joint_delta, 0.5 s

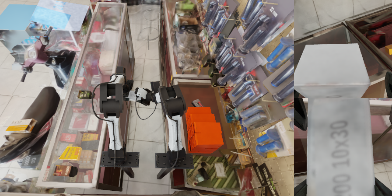R joints 14 126 61 13 -39 -56, 421 67 144, 31 73 -61, 95 -20 24, 58. L joints 3 122 82 -38 13 -76, 437 135 174, 22 -21 -95, 94 -20 26, 98. Camera -154 13 1119, 51 0 -86, 2 -100 2

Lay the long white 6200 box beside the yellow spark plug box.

R500500500500500500480 L495524479527500494499
